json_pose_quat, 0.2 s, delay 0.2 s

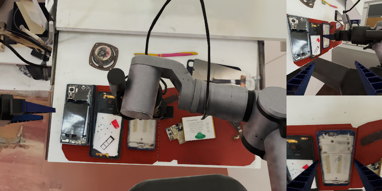R 315 5 17, 0 0 -100, -15 -99 0, 86. L 315 227 193, 0 -87 -49, -1 -49 87, 94. Camera 154 19 1080, 20 -2 -98, -9 -100 0
{"right": {"position": [0.315, 0.005, 0.017], "rotation": [0.002, -0.997, 0.075, -0.002], "gripper": 0.086}, "left": {"position": [0.315, 0.227, 0.193], "rotation": [0.503, 0.864, -0.002, 0.004], "gripper": 0.094}}

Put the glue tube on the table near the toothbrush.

{"right": {"position": [0.316, 0.000, 0.037], "rotation": [0.002, -0.999, 0.043, -0.001], "gripper": 0.088}, "left": {"rotation": [0.503, 0.864, -0.002, 0.003], "gripper": 0.095}}
